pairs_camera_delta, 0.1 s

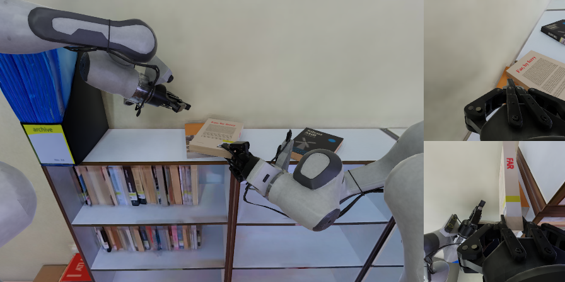R 44 31 723, -58 -40 71, 0 87 49, 32. L -89 -123 819, 67 19 72, 51 59 -63, 0. Camera 715, 1 -87 -50

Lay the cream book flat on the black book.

R: position x=-1 y=-6 z=+3 rotation rx=+0.4 ry=-0.2 rz=+0.5 grip=-32 | L: position x=+2 y=+8 z=-2 rotation rx=-1.5 ry=+0.0 rz=+1.1
